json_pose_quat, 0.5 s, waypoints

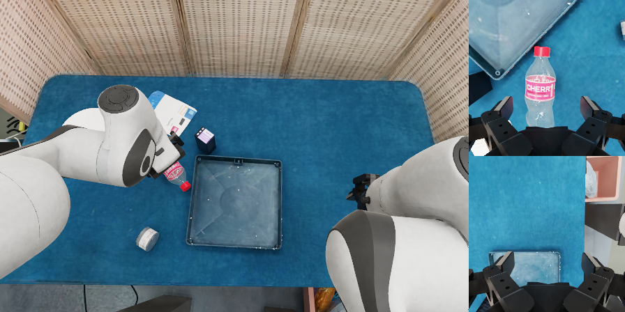R 331 -242 301, 1 0 -100, -100 -2 -1, 85. L 474 210 126, 0 -1 -100, -75 66 -1, 85. Camera 216 -14 875, 37 4 -93, 10 -99 0
{"right": {"position": [0.331, -0.242, 0.301], "rotation": [0.003, -0.714, 0.701, -0.002], "gripper": 0.085}, "left": {"position": [0.474, 0.210, 0.126], "rotation": [0.001, 0.410, -0.912, 0.005], "gripper": 0.085}}

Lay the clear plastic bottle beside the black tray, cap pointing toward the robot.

{"left": {"position": [0.487, 0.208, 0.109], "rotation": [0.002, 0.385, -0.923, 0.000]}}
